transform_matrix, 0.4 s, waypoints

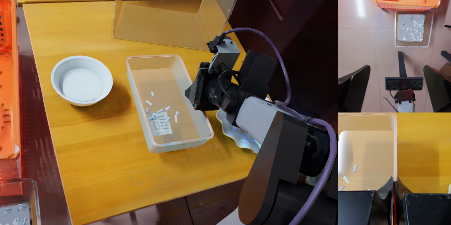R 376 -371 77, 81 10 -58, 3 -99 -13, 3. L 270 274 310, 47 -1 -88, -1 -100 0, 87. Camera -6 7 704, 43 -40 -81, -30 -91 29
right matrix: 0.591 0.029 0.806 0.376 -0.088 -0.991 0.101 -0.371 0.802 -0.131 -0.583 0.077; gripper: 0.003
left matrix: 0.884 -0.007 0.468 0.270 -0.004 -1.000 -0.007 0.274 0.468 0.004 -0.884 0.310; gripper: 0.087

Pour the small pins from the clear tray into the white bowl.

right matrix: 0.706 0.091 0.702 0.384 0.063 -0.996 0.066 -0.374 0.705 -0.003 -0.709 0.111; gripper: 0.000
